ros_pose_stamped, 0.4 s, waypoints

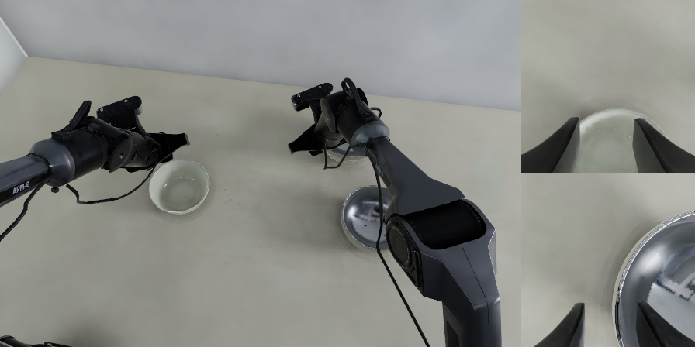R 510 -85 68, 35 5 -94, 48 -87 13, 35. L 397 242 119, 50 0 -87, 35 -92 20, 36. Camera 31 -23 728, 50 8 -86, 15 -99 0
right_pose: {position: {x: 0.5104, y: -0.0848, z: 0.0678}, orientation: {x: 0.950, y: 0.256, z: 0.179, w: 0.021}}
right_gripper: {position: 0.0352}
left_pose: {position: {x: 0.3969, y: 0.2423, z: 0.1189}, orientation: {x: 0.946, y: 0.197, z: 0.253, w: 0.051}}
left_gripper: {position: 0.0356}

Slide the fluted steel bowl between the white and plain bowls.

right_pose: {position: {x: 0.5186, y: -0.0855, z: 0.0558}, orientation: {x: 0.950, y: 0.249, z: 0.188, w: 0.021}}
right_gripper: {position: 0.0230}
left_pose: {position: {x: 0.3970, y: 0.2422, z: 0.1190}, orientation: {x: 0.947, y: 0.194, z: 0.252, w: 0.049}}
left_gripper: {position: 0.0364}
